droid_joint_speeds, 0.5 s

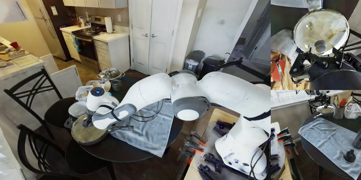R joints 32 68 -8 -61 8 152 5, 774 384 131, 37 14 -92, -35 94 0, 88. Camera 196 554 824, 51 -58 -63, -76 -65 -2

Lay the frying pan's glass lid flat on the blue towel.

[-0.01, 0.09, 0.00, 0.12, 0.00, -0.03, 0.01, 0.00]
